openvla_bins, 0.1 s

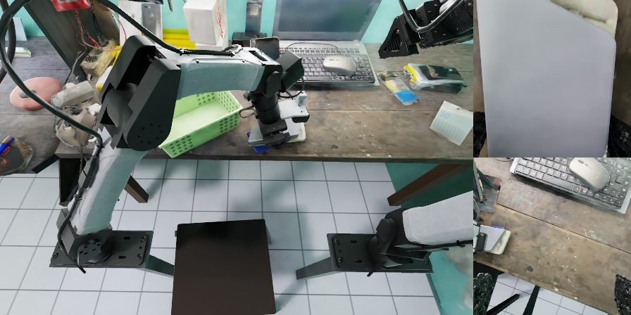R 327 -216 445, -16 4 99, 95 -28 16, 94. L 108 -68 662, 28 45 85, 19 84 -50, 90. Camera 548, 0 -51 -86

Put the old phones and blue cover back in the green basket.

128 128 128 128 128 128 255 128 128 128 128 128 128 222
